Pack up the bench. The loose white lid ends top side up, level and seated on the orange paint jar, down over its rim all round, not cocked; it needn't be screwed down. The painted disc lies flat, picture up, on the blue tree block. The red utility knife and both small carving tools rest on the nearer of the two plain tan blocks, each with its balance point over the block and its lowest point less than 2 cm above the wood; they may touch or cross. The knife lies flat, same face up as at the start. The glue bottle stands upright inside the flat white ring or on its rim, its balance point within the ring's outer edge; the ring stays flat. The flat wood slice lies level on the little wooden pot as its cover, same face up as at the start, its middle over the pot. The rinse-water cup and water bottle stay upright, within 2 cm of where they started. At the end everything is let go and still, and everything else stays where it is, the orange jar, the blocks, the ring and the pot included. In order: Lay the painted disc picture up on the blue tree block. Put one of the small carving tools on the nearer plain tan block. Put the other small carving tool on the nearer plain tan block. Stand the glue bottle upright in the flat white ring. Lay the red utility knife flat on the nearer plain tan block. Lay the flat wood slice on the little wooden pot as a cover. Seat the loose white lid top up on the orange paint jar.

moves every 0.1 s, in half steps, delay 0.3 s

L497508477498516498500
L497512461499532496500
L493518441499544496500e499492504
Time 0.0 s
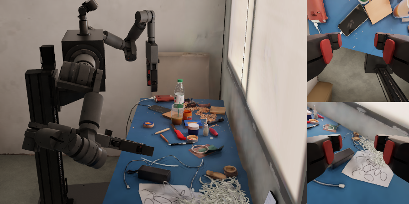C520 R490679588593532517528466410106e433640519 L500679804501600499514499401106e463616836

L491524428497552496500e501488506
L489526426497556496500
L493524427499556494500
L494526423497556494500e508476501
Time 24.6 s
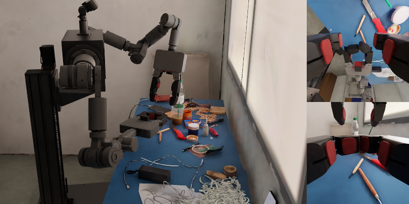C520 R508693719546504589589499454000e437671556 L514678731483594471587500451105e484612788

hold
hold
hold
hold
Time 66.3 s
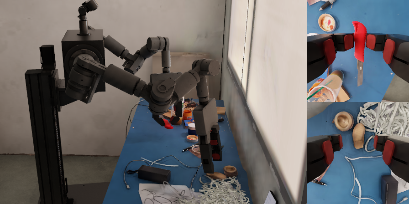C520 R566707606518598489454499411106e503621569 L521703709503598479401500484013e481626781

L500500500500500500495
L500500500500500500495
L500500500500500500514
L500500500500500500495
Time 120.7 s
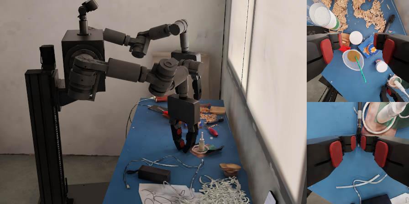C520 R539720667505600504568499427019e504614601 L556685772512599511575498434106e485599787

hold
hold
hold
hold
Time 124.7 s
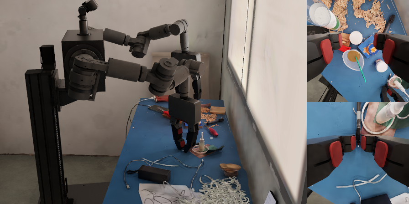C520 R540720667504600504568500426028e504613601 L556685772512599511575498434106e485599787

R500502500500500500508
hold
hold
hold
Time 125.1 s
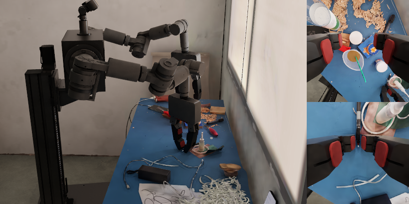C520 R540720667505600504568500426029e504613601 L556685772512599511575498434106e485599787

R500500500500500500505
hold
hold
R500500500500500500508
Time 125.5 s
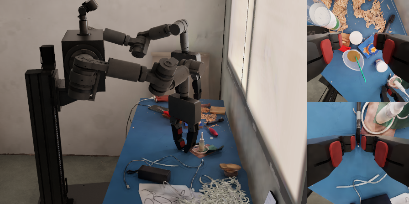C520 R540720667505600504568500426030e504613601 L556685772512599511575498434106e485599787

hold
hold
R500500500500500500508
hold
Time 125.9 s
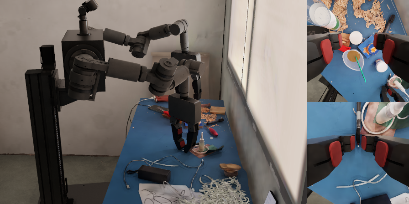C520 R540720667505600504568500426023e504613601 L556685772512599511575498434106e485599787

hold
hold
R500500500500500500509
hold
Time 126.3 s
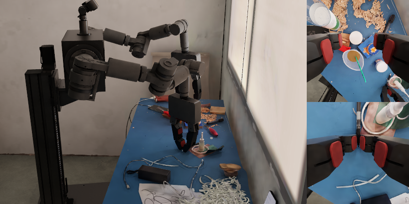C520 R540720667505600504568500426022e504613601 L556685772512599511575498434106e485599787

hold
hold
hold
hold
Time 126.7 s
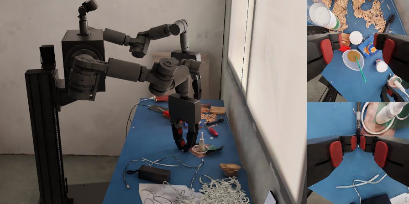C520 R540720667505600504568500426025e504613601 L556685772512599511575498434106e485599787

R500500500500500500506
hold
hold
hold
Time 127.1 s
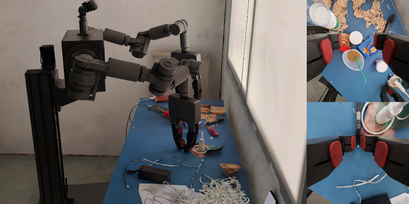C520 R540720667505600504568500426028e504613601 L556685772512599511575498434106e485599787

R500500500500500500507
R500498500500500500483
R500500500500498500482
hold
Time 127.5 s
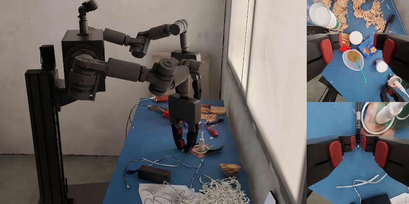C520 R540720667505600504568500426030e504613601 L556685772512599511575498434106e485599787

hold
hold
hold
hold
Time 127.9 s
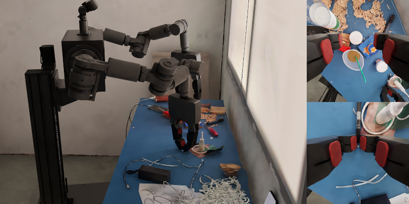C520 R540720667505600504568500427012e504613601 L556685772512599511575498434106e485599787

hold
R488500513
R477500525
R472500529500502498506
R470500530
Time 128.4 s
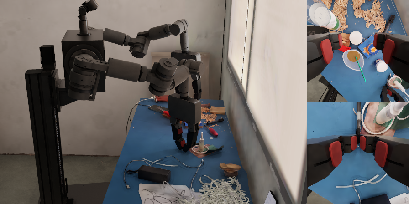C520 R540720667505600504568500427014e504613602 L556685772512599511575498434106e485599787

R472502527500512500506
R475502525500520500506
R477500523500528500506
R477500521500534500500
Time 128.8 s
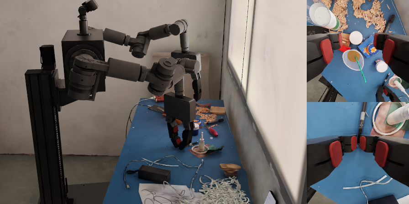C520 R535720674506600505566500425014e503614605 L556685772512599511575498434106e485599787

R479500520500538500500
R482502518500538500500
R484502516500536500500
R482502516500536500500
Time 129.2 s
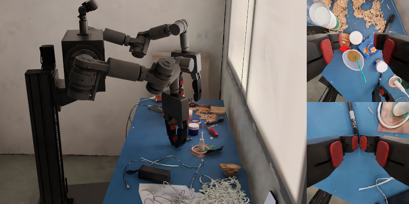C520 R530720679507600504548500412010e502615610 L556685772512599511575498434106e485599787

R486500512500532500500
R489500511500526500506
R493500505500514500508
R498500502500504500505
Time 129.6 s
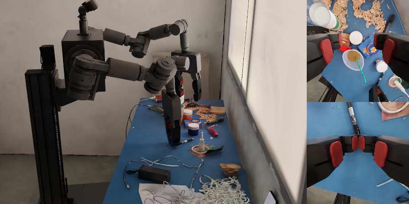C520 R526720682508600502523500403008e500615614 L556685772512599511575498434106e485599787

R500500500500500500505
hold
hold
R500500500500500500508
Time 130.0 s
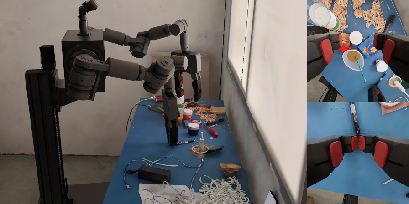C520 R525720683508600501514500401007e499616616 L556685772512599511575498434106e485599787

R500500500500500500508
R500500500500500500505
R502500500500500500508
hold
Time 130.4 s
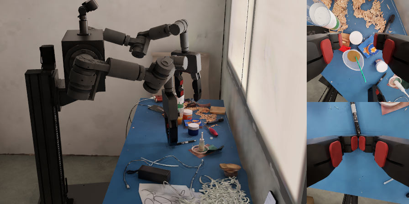C520 R525720683508600501514500401007e499616616 L556685772512599511575498434106e485599787

hold
hold
hold
hold
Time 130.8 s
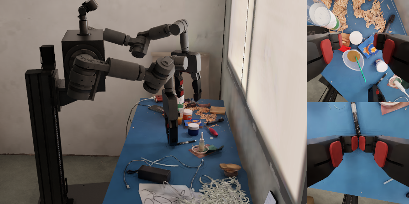C520 R525720683508600501513500401008e499616616 L556685772512599511575498434106e485599787

hold
hold
hold
hold
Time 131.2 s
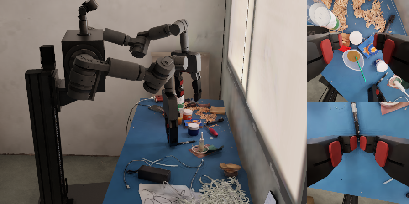C520 R525720683508600501513500401012e499615616 L556685772512599511575498434106e485599787

hold
hold
hold
hold
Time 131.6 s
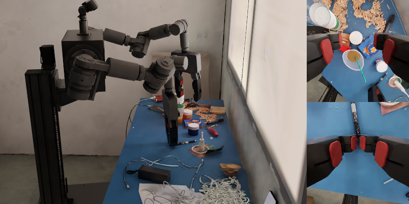C520 R525720683508600501513500401014e499615616 L556685772512599511575498434106e485599787

hold
hold
hold
R498500500500500500506
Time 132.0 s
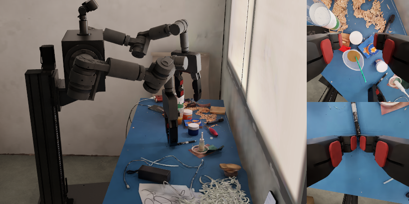C520 R525720683508600501513500401014e499615616 L556685772512599511575498434106e485599787

R500500500500500500506
R500500500500500500508
R500500500500500500507
hold
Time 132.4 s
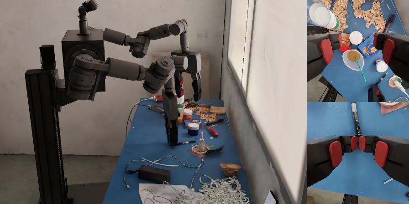C520 R525720683508600501513500401011e499615616 L556685772512599511575498434106e485599787

R500500500500500500505
R500492500500500500528
R500484500500500500539
R531482508502486500507
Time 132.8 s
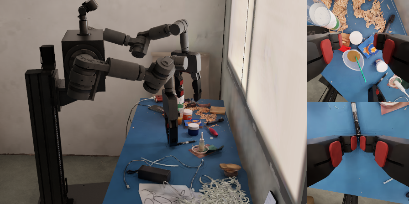C520 R525720683508600501513500401013e499615616 L556685772512599511575498434106e485599787

R562480516504474502500
R572494519504476502500
R570508523504480501500
R541514511502488500500
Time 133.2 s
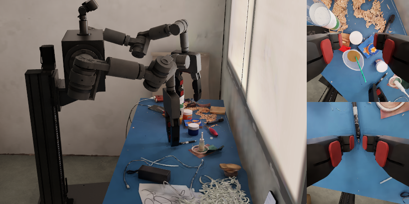C520 R529718683506600501521500402037e498613618 L556685772512599511575498434106e485599787

R511510505
R500510500500500500481
R500508500500500500482
R500506500500500500496
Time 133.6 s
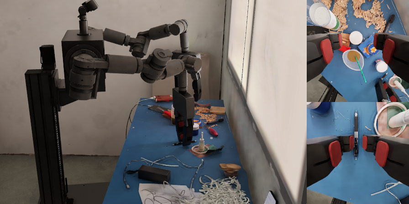C520 R541719686506600504532502405038e496607625 L556685772512599511575498434106e485599787

R500504500500500500490
R500502500500500500506
hold
hold
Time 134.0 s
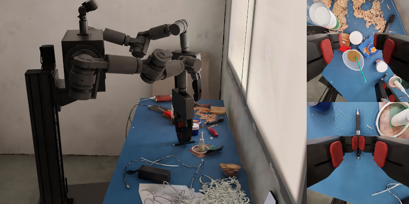C520 R540720686505600504532502405010e496607625 L556685772512599511575498434106e485599787

hold
hold
hold
R500500500500500500506
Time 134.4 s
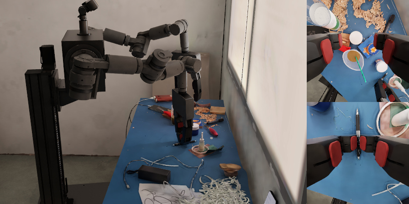C520 R540720686505600504532502405011e496607625 L556685772512599511575498434106e485599787

R500500500500500500506
hold
hold
hold
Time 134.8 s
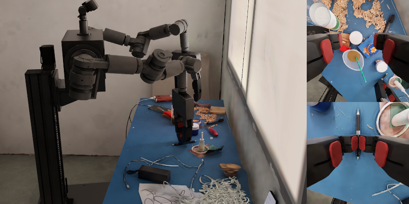C520 R540720686505600504532502405004e496607625 L556685772512599511575498434106e485599787

R500502500
hold
hold
R500502500500502500506
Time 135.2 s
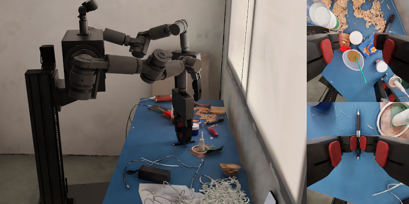C520 R540720687505600505532503405011e496607625 L556685772512599511575498434106e485599787

R496504498500506500506
R495502495500508500500
R497500496
R496500498500506500500
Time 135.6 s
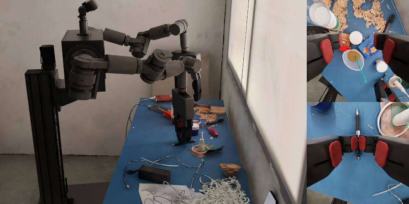C520 R540721687505600505531503405006e496607625 L556685772512599511575498434106e485599787

R494502497500508500506
R495502495500506500506
R497504496500506500506
R498506498
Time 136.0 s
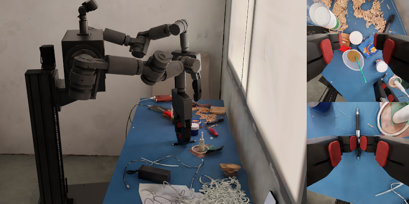C520 R540721687506600505527503404009e496609623 L556685772512599511575498434106e485599787

R496504498500504500500
R496500498500506500500e503516490
R496500498500506500500
R494502497500506500500
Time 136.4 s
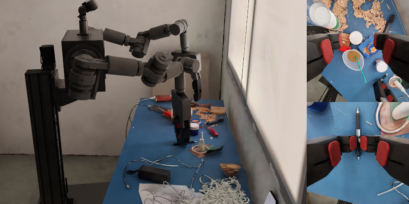C520 R539721686506600504523503403009e497610622 L556685772512599511575498434106e485599787

R495502495500506500500
R497502496500506500506
R496500498
R496500498500506500500
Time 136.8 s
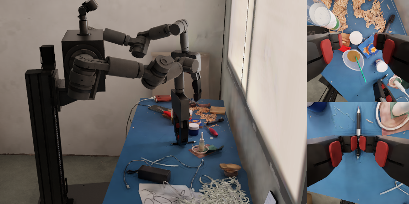C520 R538721686507600505520503402009e497612621 L556685772512599511575498434106e485599787

R496502498500506500500
R496502498500506500500
R498502498500504500506
R498502498500502500506
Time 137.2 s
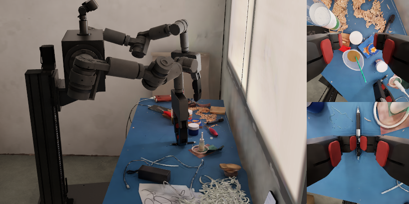C520 R537721686507600504516503401008e497613620 L556685772512599511575498434106e485599787

R500500500500500500506
hold
hold
hold
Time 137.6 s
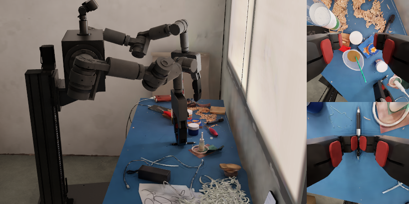C520 R537721685507600504514503401006e498614619 L556685772512599511575498434106e485599787

hold
hold
hold
R500500500500500500506
